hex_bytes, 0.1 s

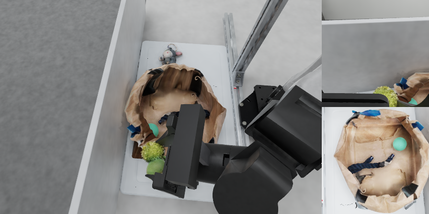R -8 388 85, -88 43 22, 22 -4 97, 56. Camera 551, 0 89 46, 100 -1 0

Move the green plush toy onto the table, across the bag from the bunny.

74774389090980878FC9E
